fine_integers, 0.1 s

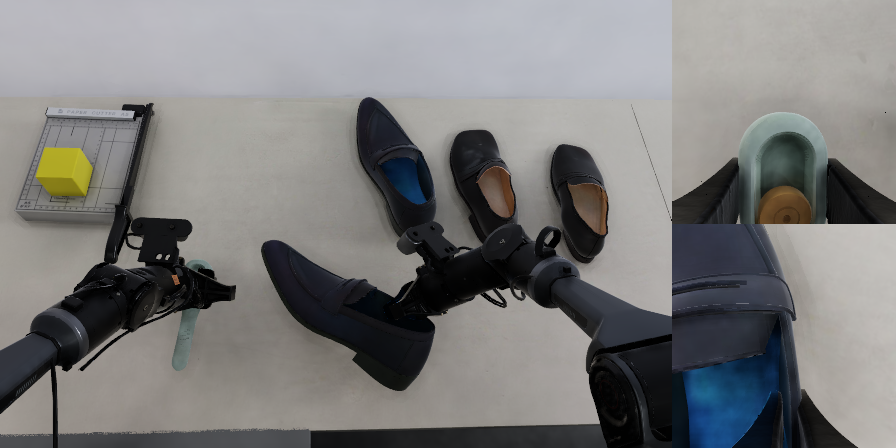R 252 -125 86, -2 61 -79, 46 -70 -55, 6. L 294 176 101, 44 -16 -89, -17 -98 10, 42. Camera -11 3 859, 47 -5 -88, -4 -100 4
25150,-12489,8610,-24201,-6050,-1755,620,29441,17572,10132,29174,-2167,6920,4225

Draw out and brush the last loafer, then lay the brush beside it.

25532,-11601,11387,-25635,-6498,-3477,0,32324,17488,6936,29636,-722,5092,10
